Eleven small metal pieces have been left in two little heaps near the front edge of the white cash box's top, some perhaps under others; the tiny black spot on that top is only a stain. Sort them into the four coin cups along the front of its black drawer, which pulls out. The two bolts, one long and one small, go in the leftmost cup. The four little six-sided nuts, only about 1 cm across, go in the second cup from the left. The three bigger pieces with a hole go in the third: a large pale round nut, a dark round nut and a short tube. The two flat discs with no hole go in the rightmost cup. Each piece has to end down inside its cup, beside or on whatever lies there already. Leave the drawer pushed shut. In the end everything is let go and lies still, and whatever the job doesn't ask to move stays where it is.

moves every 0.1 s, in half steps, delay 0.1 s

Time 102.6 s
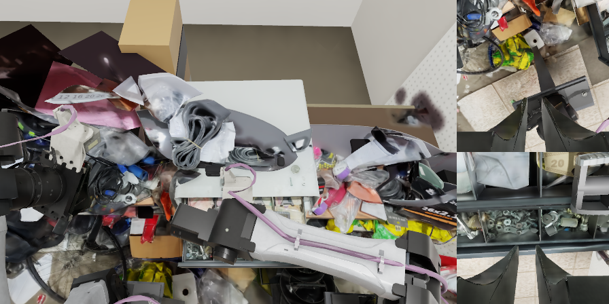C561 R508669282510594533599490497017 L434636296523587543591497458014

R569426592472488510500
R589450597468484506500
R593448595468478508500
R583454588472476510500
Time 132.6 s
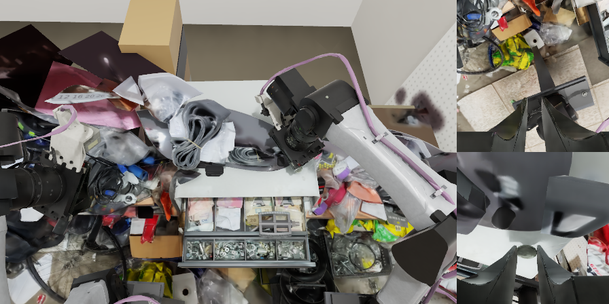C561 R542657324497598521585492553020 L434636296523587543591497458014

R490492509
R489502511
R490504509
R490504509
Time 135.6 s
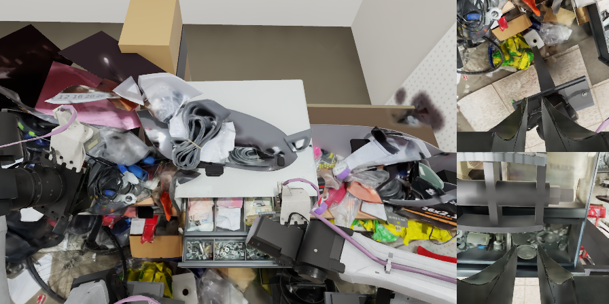C561 R536681280503591542600495503022 L434636296523587543591497458014

R516510503506500496500
R514510503506500496500
R512506503
R506502504
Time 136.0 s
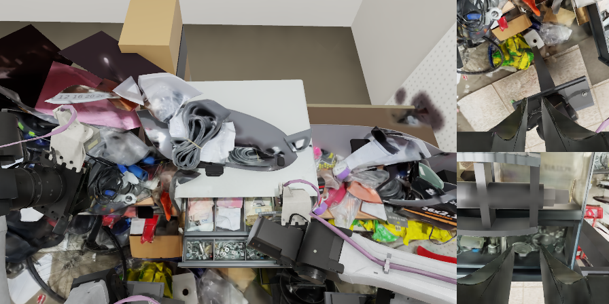C561 R537682280505590543600493502026 L434636296523587543591497458014

hold
R496482500
R488466501502500506500
R462438492512496507494
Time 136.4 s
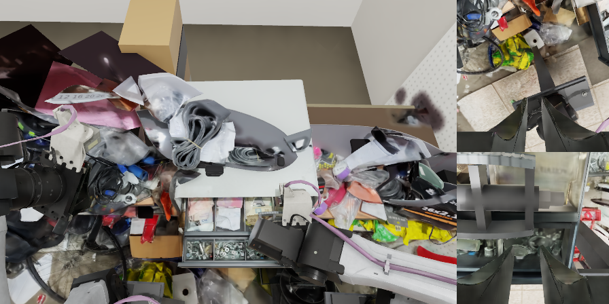C561 R538682281506590544600492502026 L434636296523587543591497458014

R429410486525494511494
R398410474543490512489
R388430468554492507489
R396452474554496505491
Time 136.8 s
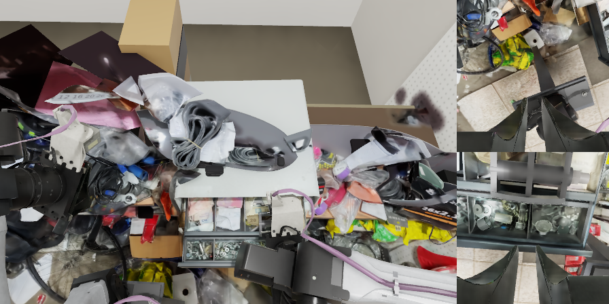C561 R528671275500583555599493511015 L434636296523587543591497458014

R405456485553500509494
R428458500541504512495
R446464505531504510495
R468474510519504509500
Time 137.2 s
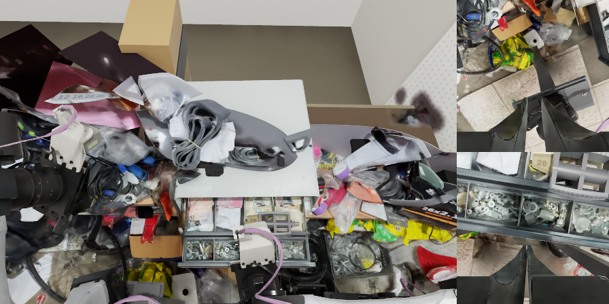C561 R514667270495568573599491515000 L434636296523587543591497458014

R480484507510504505500
R486488505506502504500
R486492503504502502504
R488494503
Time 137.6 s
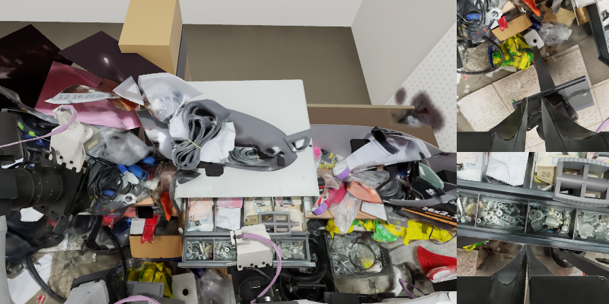C561 R513665271495564577599493513000 L434636296523587543591497458014

R488494503
R492496500
R496496500
hold
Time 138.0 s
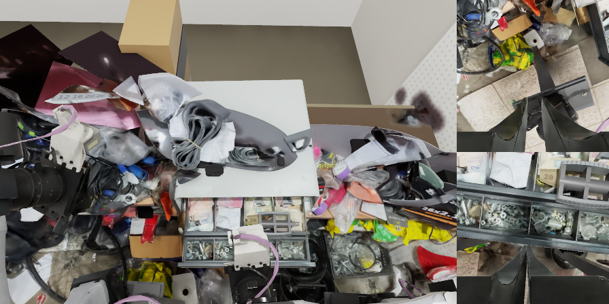C561 R511664271495563578599493512000 L434636296523587543591497458014

hold
hold
hold
R516508493502496500500
R531516486506494502500
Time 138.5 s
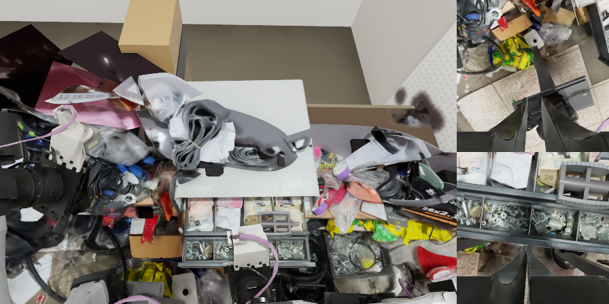C561 R511664271495563578599493512000 L434636296523587543591497458014

R576540470514486501500
R608552460522482505500
R615566470527480509500
R602576488529484514500
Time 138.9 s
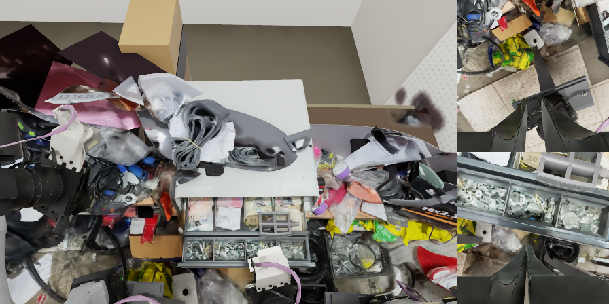C561 R523672265488557581597489522000 L434636296523587543591497458014

R579572512527488515500
R559560525525490515500
R536532540523494513500
R527510549520498507500
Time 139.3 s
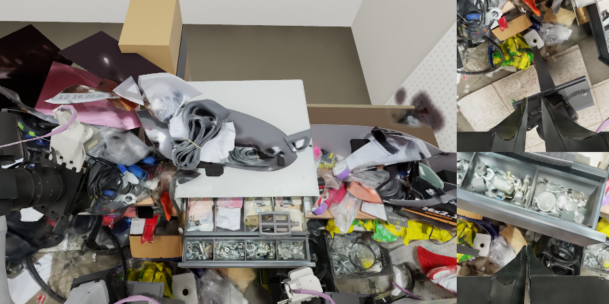C561 R535684265477545586595493529000 L434636296523587543591497458014

R522494567522506503500
R525488585524512497500
R529490597523516489500
R536488606525522483500
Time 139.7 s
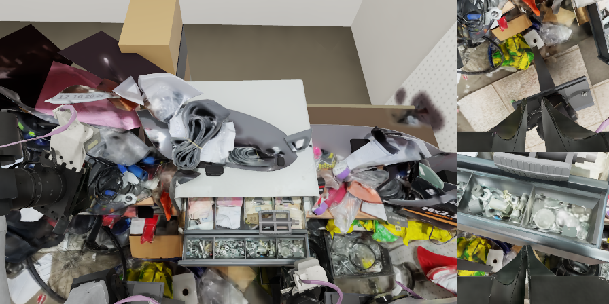C561 R533685273475538589597503526000 L434636296523587543591497458014

R542488612527524476500
R542488608527524476500
R544490602525524475500
R545494596522524471500
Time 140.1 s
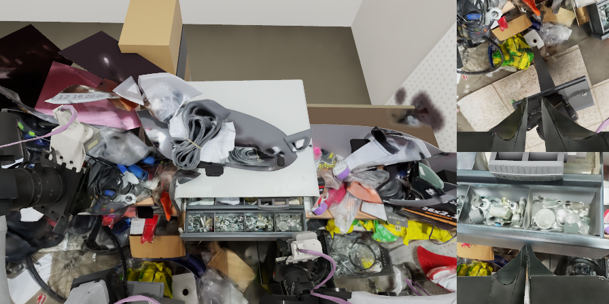C561 R532683289485531594599507513000 L434636296523587543591497458014

R546498578516520471500
R547500559510514471500
R544502544507508474500
R540506536503506478500
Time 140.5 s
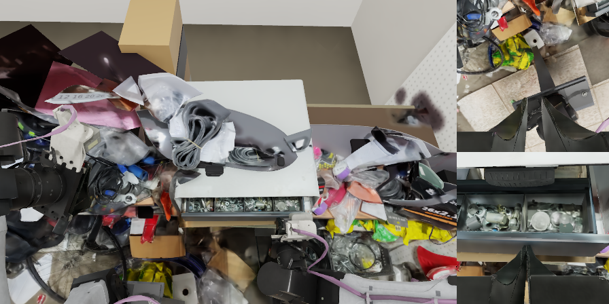C561 R533682300493525597600503506000 L434636296523587543591497458014

R539508526501506480500
R537510516501506484500
R535510512501506486500
R535510512501508488500
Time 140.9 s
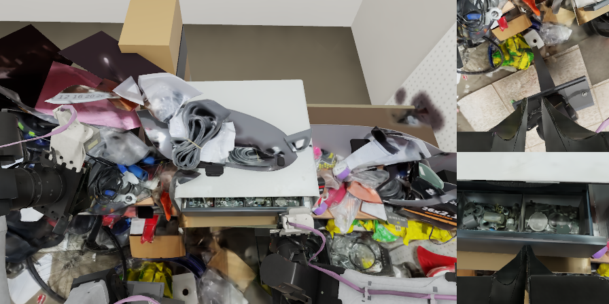C561 R533681302494525597600498507000 L434636296523587543591497458014

R535510512501508490500
R535510512502508492500
R535510510502508492500
R535510510502510492500
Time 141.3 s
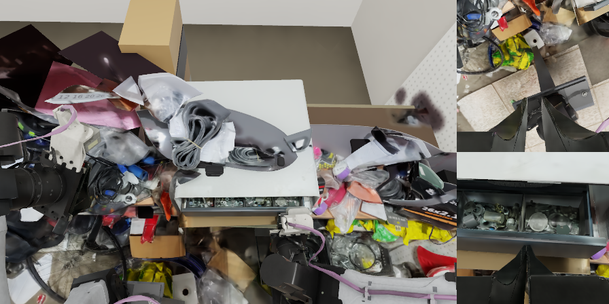C561 R533681302493524597600497508000 L434636296523587543591497458014

R535510510502510492500
R535510512502510492500
R535508512502510492500
R535510510502510492500
R535510510502510492500
R528508498502510492500
R523506487502510492500
R498484456500506496514
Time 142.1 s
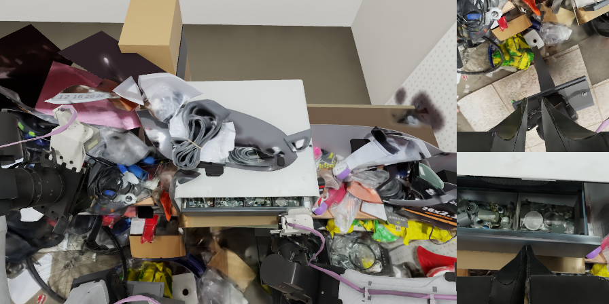C561 R536682302497525597600492505000 L434636296523587543591497458014

R460460430496500508508
R426412434490496529523
R413384451480498543517
R422392462476496541525
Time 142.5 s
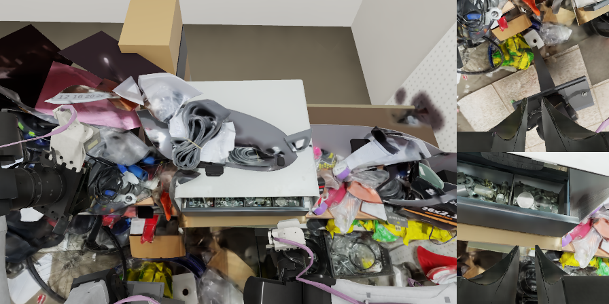C561 R535676293501529596597475507021 L434636296523587543591497458014

R432408464472492534515
R452442469475492523513
R462464472479492517505
R477484477485494513500
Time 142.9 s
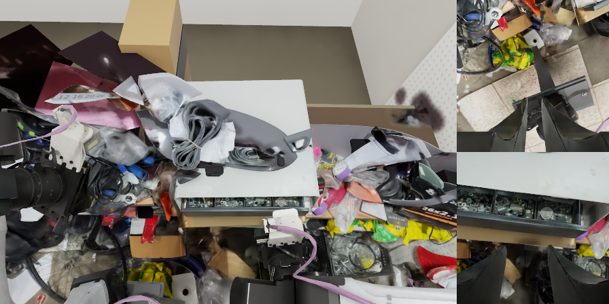C561 R527661290496538592599487509043 L434636296523587543591497458014

R483492481489494511500
R487496485492496508500
R489496487492496506500
R489494487494496506500
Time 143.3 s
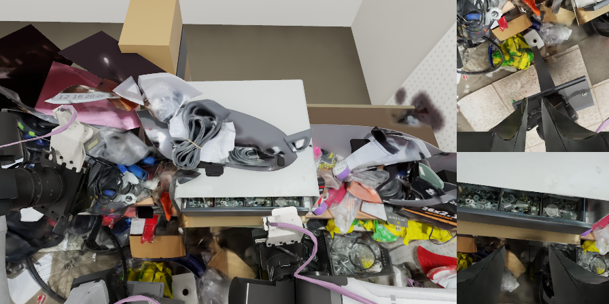C561 R525660289495541591599489511044 L434636296523587543591497458014

R489496487494496508500
R491496490496496506500
R496496494
R498494498
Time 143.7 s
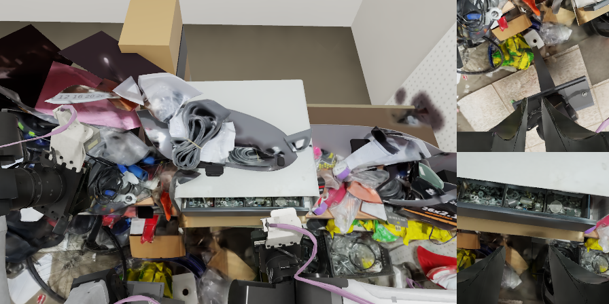C561 R524660287493542590599491512044 L434636296523587543591497458014

R498494498
hold
hold
hold
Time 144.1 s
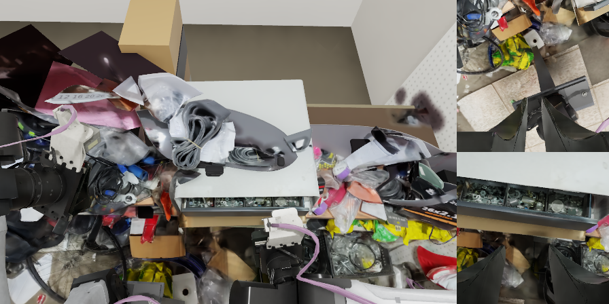C561 R524660287492543590599492513044 L434636296523587543591497458014

hold
hold
hold
hold
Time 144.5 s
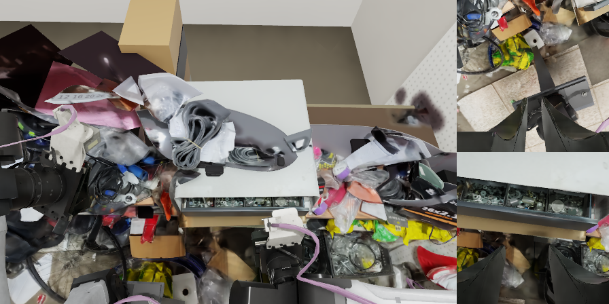C561 R524660287492543590599492513044 L434636296523587543591497458014

hold
hold
hold
hold
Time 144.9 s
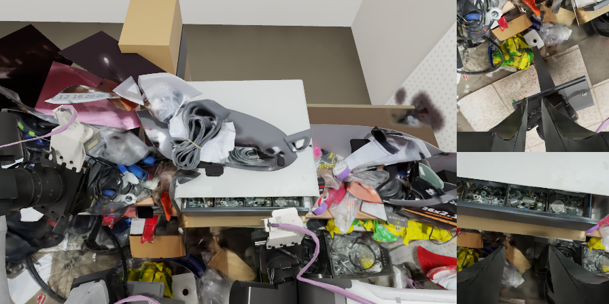C561 R524660287492543590599492513044 L434636296523587543591497458014

hold
hold
hold
hold
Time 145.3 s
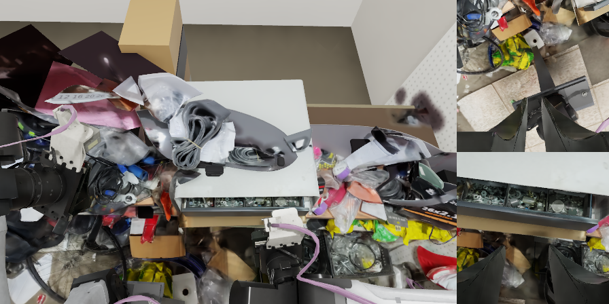C561 R524660287492543590599492513044 L434636296523587543591497458014

done
